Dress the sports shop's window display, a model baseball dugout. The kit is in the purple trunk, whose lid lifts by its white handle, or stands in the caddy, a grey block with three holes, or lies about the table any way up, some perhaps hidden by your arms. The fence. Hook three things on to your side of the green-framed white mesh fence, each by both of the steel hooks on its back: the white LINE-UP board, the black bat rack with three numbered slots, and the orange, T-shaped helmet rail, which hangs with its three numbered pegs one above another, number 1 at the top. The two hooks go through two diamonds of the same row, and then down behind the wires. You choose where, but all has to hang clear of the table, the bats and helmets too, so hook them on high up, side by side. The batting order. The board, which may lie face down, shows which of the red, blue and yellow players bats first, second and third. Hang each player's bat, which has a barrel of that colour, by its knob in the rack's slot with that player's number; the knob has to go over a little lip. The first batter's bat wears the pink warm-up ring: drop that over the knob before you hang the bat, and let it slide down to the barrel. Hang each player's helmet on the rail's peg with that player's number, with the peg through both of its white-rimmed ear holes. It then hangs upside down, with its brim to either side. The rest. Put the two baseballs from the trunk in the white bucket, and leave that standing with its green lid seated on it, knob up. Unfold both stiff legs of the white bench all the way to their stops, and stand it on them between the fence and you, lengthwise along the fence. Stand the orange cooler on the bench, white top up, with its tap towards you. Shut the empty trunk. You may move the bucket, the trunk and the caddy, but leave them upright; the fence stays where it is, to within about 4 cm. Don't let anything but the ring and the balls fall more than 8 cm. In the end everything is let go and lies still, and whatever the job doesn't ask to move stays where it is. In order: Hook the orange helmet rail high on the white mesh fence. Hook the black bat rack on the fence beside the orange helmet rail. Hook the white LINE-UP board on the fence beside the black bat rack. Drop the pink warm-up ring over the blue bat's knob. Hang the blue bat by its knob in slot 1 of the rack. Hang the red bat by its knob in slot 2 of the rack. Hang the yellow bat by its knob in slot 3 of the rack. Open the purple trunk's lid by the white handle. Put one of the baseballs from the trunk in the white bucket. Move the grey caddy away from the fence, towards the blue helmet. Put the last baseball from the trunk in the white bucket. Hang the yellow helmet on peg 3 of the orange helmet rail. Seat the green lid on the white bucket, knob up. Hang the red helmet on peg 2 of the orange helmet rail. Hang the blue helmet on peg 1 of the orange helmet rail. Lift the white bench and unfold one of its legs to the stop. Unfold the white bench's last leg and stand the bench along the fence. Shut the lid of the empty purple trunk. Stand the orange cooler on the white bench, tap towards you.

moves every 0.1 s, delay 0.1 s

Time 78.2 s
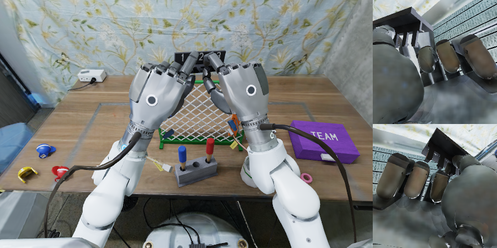C547 R511556349457504590484598488002e560601218 L502554343534503594505400501038e439597214

L478498465498500500500
L462496468494501501500e458470460
L450495477490501502500e448464466
L444496485489501505500
L444499488488501505500
